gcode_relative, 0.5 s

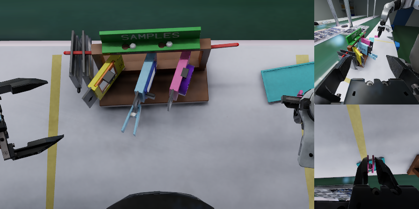R 240 -240 63, 7 -2 -100, 12 99 -2, 15. L 228 170 179, 32 -91 -26, -94 -33 2, 82. Camera 87 5 847, 22 1 -98, 0 -100 -1

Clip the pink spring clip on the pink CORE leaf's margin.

T1 G91 G1 X-16.8 Y69.8 Z2.6 A0.5 B2.3 C-2.4 S0.0
T2 G91 G1 X6.7 Y-7.9 Z0.5 A0.2 B0.1 C-2.0 S82.2
